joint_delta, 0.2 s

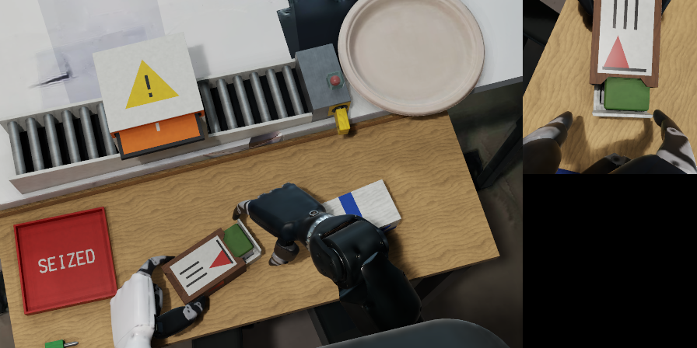R joints -27 6 14 -2 -78 11 60, 396 40 -7, -13 37 -92, 88 47 6, 71, tips -19 68 179, -18 155 186, -23 86 125, -40 84 125, -57 84 117. L joints 3 -8 9 -17 55 8 -34, 362 140 -25, 41 -77 -48, 89 46 2, 63, tips 21 83 170, 21 164 175, 26 105 118, 46 107 114, 62 108 107. Camera 123 74 1121, 31 -5 -95, -17 -99 0

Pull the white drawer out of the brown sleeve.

R456503487547509507531505t500500500i500500500 L502502502503496500498454i500500500
